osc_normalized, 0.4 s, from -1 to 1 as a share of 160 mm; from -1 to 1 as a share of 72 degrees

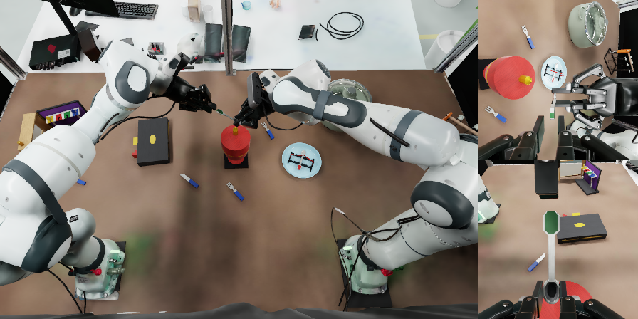R 417 -29 359, 0 70 -71, 100 0 0, 22. L 416 60 440, -1 -70 -71, 0 -71 70, 20. Camera -150 -28 1208, 44 -1 -90, -1 -100 0

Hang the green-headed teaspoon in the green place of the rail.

[0.000, 0.000, 0.000, 0.000, 0.000, 0.000, 0.99, 0.009, -0.025, -0.033, -0.010, 0.007, -0.001, 0.58]
